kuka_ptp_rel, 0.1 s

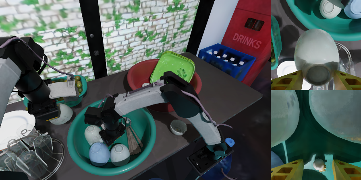R joints 54 128 96 -54 5 37, 271 40 20, 11 3 -99, 29 -96 1, 35. L joints -18 100 116 -93 0 77, 322 207 284, 23 -7 -97, -97 8 -23, 38. Camera -87 117 651, 65 -36 -67, -48 -88 0

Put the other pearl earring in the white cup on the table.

R: PTP_REL {A1 -0.03, A2 -0.14, A3 -0.09, A4 -0.04, A5 0.00, A6 -0.03}
R: GRIP(36.2)
L: GRIP(0.0)
